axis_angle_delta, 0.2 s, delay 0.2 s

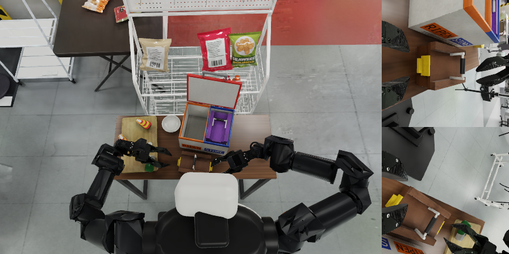R 286 -62 120, -13 68 -72, 92 36 17, 43. L 360 153 64, -16 -85 -50, -98 18 0, 47. Camera 9 43 1347, 38 0 -93, -3 -100 -1

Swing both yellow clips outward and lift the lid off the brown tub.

right position: 0.3 -2.7 -2.6; rotation: 0.42 0.34 -0.84 18.2; gripper: 4.3
left position: 0.0 0.0 0.0; gripper: 4.6
